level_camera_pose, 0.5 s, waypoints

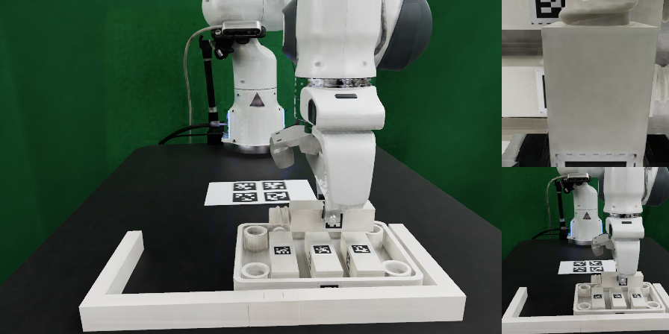R 91 187 443, -1 100 0, 1 0 100, 30. Camera 274, -1 29 96, 100 2 0
R523547361499600500501500600030

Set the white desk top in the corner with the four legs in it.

R522551360499600500501500600020
